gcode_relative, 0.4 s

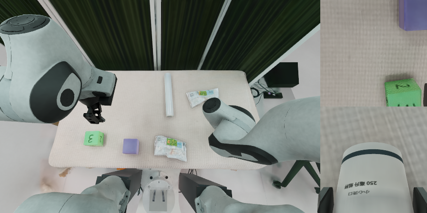R 334 -326 47, -11 -56 -82, -98 19 0, 65. L 324 254 298, -4 -1 -100, -100 -4 4, 85. Camera 160 30 766, 38 3 -92, 9 -100 1

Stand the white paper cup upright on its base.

T1 G91 G1 X-0.1 Y-0.4 Z-3.7 A0.0 B0.0 C0.0 S65.0
